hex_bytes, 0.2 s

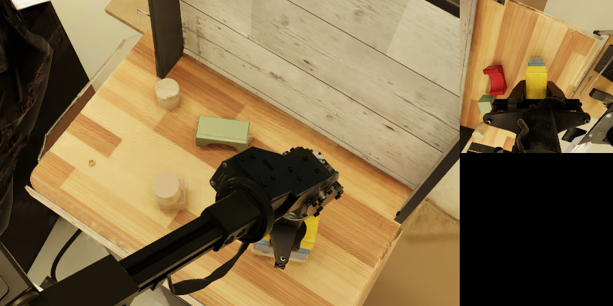R 58 684 184, -1 100 0, -21 0 -98, 28. Camera 771, 0 93 36, 100 0 0

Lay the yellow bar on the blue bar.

7FC8018077F97FA800FFF
